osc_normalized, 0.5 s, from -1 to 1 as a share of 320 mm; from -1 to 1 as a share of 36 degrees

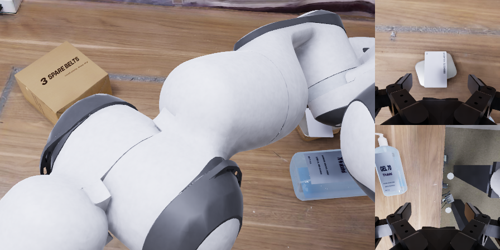R 327 -246 310, -3 0 -100, -100 -2 3, 85. L 632 -262 108, 40 4 -92, 5 -100 -2, 85. Camera 21 -5 889, 57 5 -82, 9 -100 0

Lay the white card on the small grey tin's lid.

[0.000, 0.000, 0.000, 0.000, 0.000, 0.000, -1.00, 0.001, 0.000, 0.001, 0.006, 0.009, -0.003, -1.00]
